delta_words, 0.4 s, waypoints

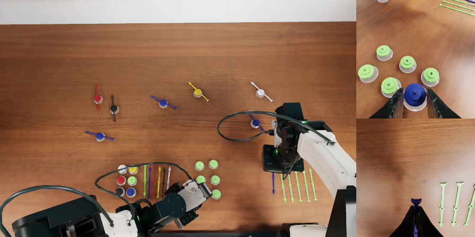R 264 846 196, -2 100 -7, 100 1 -10, 3. L 57 855 128, 71 55 44, 52 1 -85, 24. Camera 897, -1 92 38, 100 1 0

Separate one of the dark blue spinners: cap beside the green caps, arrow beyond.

R right 12 down 27 near 16 tipnear 2 ccw 6 tipright 1 close 3 L down 15 near 2 ccw 1 close 24
